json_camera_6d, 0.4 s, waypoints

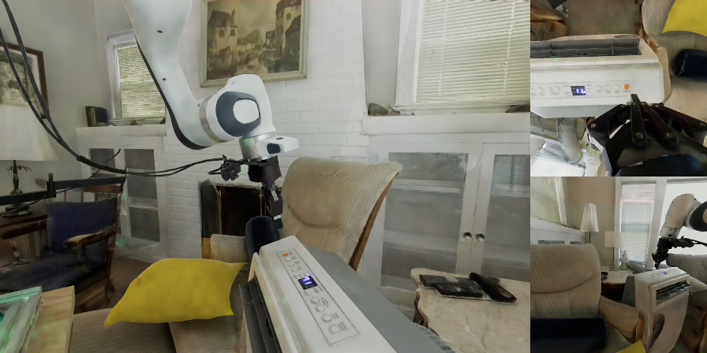R 31 115 643, 22 96 18, -18 -14 97, 1. Camera 514, 1 -99 -14
{"arm": {"position": [0.031, 0.115, 0.643], "rotation": [-0.958, 0.250, -0.140, -0.180, -0.142, 0.973], "gripper": 0.001}}

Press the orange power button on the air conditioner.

{"arm": {"position": [0.037, 0.134, 0.641], "rotation": [-0.957, 0.244, -0.159, -0.196, -0.132, 0.972], "gripper": 0.000}}
